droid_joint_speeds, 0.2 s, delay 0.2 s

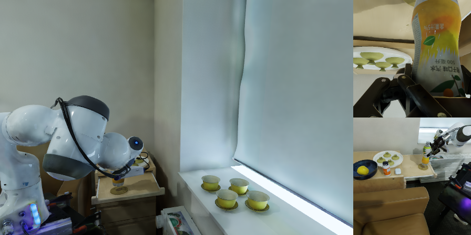R joints -94 81 60 -145 -59 162 -58, 465 107 140, 27 78 -57, -93 37 7, 61. Camera -204 -847 558, 77 62 -13, 62 -78 -1

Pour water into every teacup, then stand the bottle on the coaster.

[0.04, -0.01, -0.03, 0.03, -0.02, 0.03, 0.02, 0.76]
